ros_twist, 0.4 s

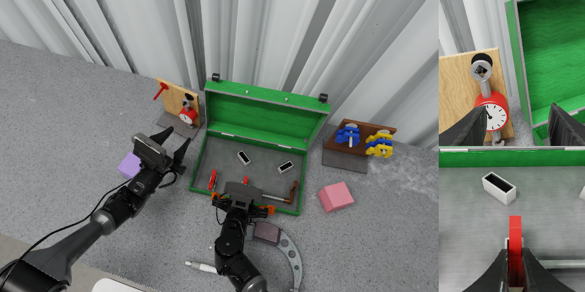R 411 19 45, 82 4 -58, 5 -100 0, 9. L 473 223 144, 96 -27 -9, -28 -95 -13, 52. Camera 156 12 807, 43 13 -89, 29 -96 0

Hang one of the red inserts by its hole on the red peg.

right_twist: {linear: {x: 0.005, y: 0.004, z: 0.044}, angular: {x: 0.00, y: 0.00, z: 0.00}}
right_gripper: {position: 0.000}
left_twist: {linear: {x: -0.133, y: -0.073, z: 0.087}, angular: {x: -1.14, y: 0.29, z: -0.27}}
left_gripper: {position: 0.052}
